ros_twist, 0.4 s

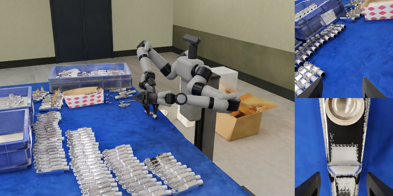R 277 36 26, -3 24 -97, -99 -14 0, 46. L 427 192 203, 68 -72 -14, -72 -60 -35, 39. Camera 910 1703 780, -32 -88 -34, -94 34 0

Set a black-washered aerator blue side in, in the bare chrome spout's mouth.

right_twist: {linear: {x: 0.018, y: -0.031, z: 0.075}, angular: {x: -0.04, y: 0.02, z: -0.22}}
right_gripper: {position: 0.046}
left_twist: {linear: {x: 0.000, y: 0.000, z: 0.000}, angular: {x: 0.00, y: 0.00, z: 0.00}}
left_gripper: {position: 0.040}
